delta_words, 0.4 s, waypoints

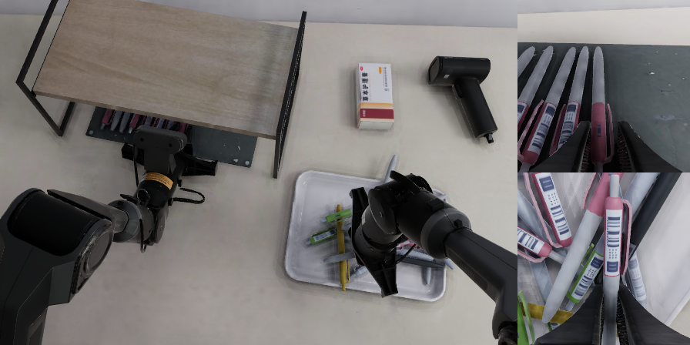R 168 841 196, -3 100 0, 23 0 -97, 9. L -138 862 418, 19 39 90, 98 0 -21, 19. Camera 877, 0 93 37, 100 0 0

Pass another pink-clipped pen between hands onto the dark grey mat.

R right 1 up 21 near 1 tipaway 0 close 9 L left 8 up 17 near 42 tipaway 0 close 1
